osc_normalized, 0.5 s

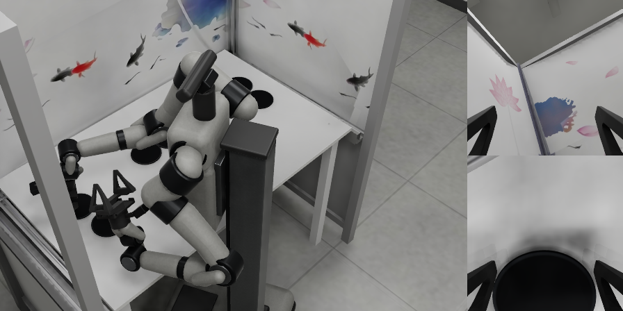R 527 62 27, 21 16 -96, 62 -79 0, 90. L 255 164 359, 37 -35 86, -9 -94 -34, 90. Base. Camera -426 1060 1573, 23 -65 -72, -94 -33 0

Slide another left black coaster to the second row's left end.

[0.011, 0.010, -0.082, -0.003, 0.003, 0.003, -0.98, 0.000, 0.000, 0.000, 0.000, 0.000, 0.000, -0.98, 0.000, 0.000, 0.000]
